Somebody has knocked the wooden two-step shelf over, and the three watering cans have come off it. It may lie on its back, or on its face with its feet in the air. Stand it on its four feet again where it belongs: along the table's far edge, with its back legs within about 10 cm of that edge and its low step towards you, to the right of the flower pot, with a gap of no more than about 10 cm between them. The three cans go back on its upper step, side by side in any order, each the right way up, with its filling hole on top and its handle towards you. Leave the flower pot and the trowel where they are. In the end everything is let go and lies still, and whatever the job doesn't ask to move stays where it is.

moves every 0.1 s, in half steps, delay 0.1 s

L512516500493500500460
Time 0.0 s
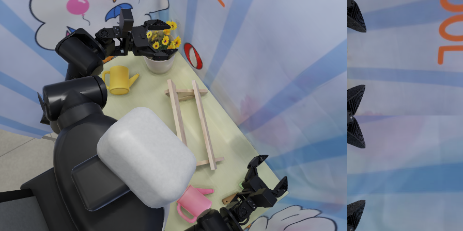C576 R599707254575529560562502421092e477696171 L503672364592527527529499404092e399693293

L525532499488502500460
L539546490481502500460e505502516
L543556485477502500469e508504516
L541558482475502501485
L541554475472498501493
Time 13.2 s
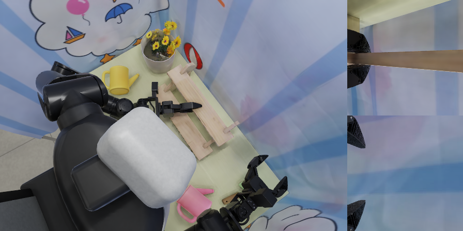C576 R599707254575529560562502421092e477696171 L529728316600499509499400500016e394681322

L497506499499500503527
L497506499501500502523
L497510502499500503510
L497512502
L496512500
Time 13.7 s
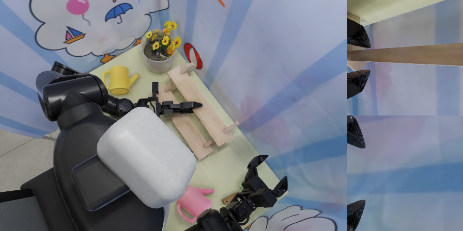C576 R599707254575529560562502421092e477696171 L530727315600498509498400500041e394681322

L494512501
L494512501
L494512501
L494514501
L496514500
L496512500
L496510500
L496510500
L496510500
L496510500
L496510500
L497508499
L497506499
L499504498
hold
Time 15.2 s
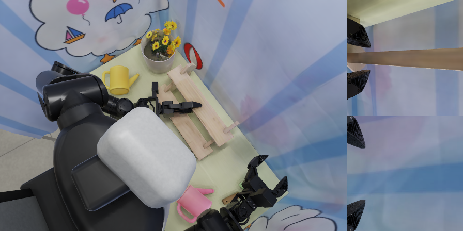C576 R599707254575529560562502421092e477696169 L529728316600500509499400500041e393680322

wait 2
R482510502498496501460 L485502498
R462520503497492502460 L467502497
R443530502496488505460e488474439 L453500496
R434534503496488505477e493468424 L447498498
R431538503493486504491 L444500497
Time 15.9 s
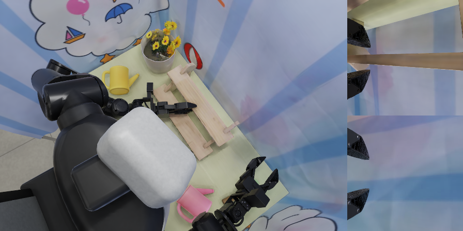C576 R590711254571531564567501426049e475693163 L521728315600500509500400501041e389677323

R453528503496490505500 L464500499
R454524502496492505500 L464498499503500501500
R441524504499490506500e494470452 L453492501
R426532506497488507500e494464445 L441496496503502501500
R453524501496492505500 L463498497e478478495
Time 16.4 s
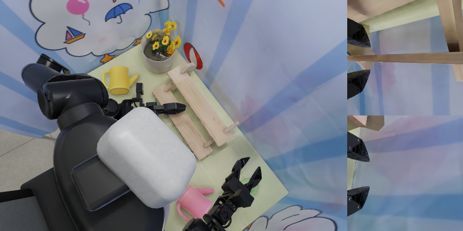C576 R575718255563536569573502432047e472686153 L509728314600499509499400499041e384671324

R453520503499492506500 L475496506513502502500e483484496
R440520506499490506500 L474490516522500501500
R426530506498488508500 L471490518525502503500
R454518505500494504500 L484492508515502502500
R454518505500494504500 L489496509515502502500
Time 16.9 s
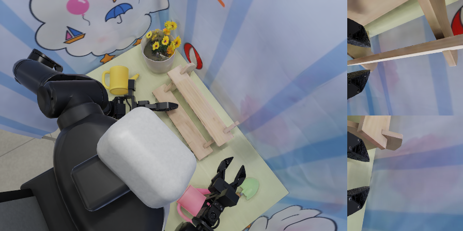C576 R562723257556539573578505437047e468680146 L503727316600500507501402483041e380665326

R441522508500492507500e494478478 L486496511521502504500
R428530509499488510500e492474476 L482498516525502506500
R427526512501488509500 L482500513525502506500
R424524514501490509500 L484500512526504505500
R427524515503490508500 L482502513525504506500
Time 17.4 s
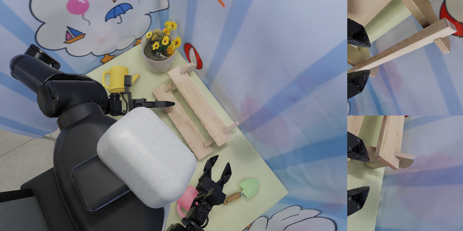C576 R545728260547541578582511444047e465675143 L499726319600503504505408461041e379661328

R428522516503488508500 L481506514525502506500
R427524515501488509500 L479504511526502508500e492488498
R431520514503490508500 L480506510526502508500
R428520514504490507500 L479504511525502506500
R426522513504488507500 L477504512526502508500
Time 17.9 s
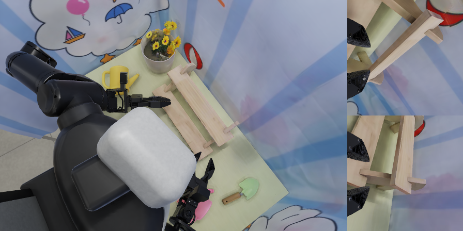C576 R528732264537540583586518453047e462672141 L494727321600508504509420441041e378658329

R430522513503490508500 L477504509524502509500
R431524510501490506500 L477504509525502506500
R427522507503488505500 L475504509528502507500
R432524504502488503500 L476506510524502509500
R433526499502488503500 L475504509524502509500
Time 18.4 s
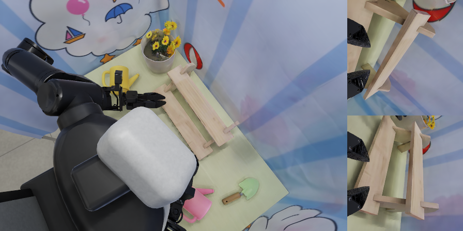C576 R513737266529539587589522460047e461670140 L489728323599514504512434426041e377655330

R430528496502486503500 L473502510529502508500
R439528493499488503500 L476504508523502507500
R443528481500488500500 L475502509523502507500
R440532471501486497500 L473500510527502509500
R447536472498488497500 L475502509524502509500e490482495
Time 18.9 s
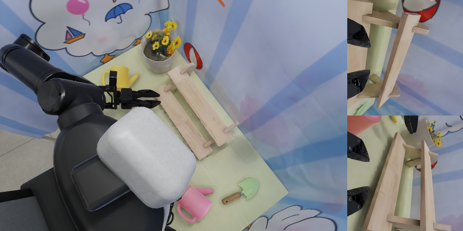C576 R499743263519537591593522471047e462668138 L482729325598520506515454412041e376651330

R452528464499488494500 L475502509524502509500e488482491
R451524455499484491500 L470502512529500508500
R458526458499488494500 L475500509521502508500
R459520457500488493500 L471500511524502509500
R451516451502484487500 L469496510532504511500
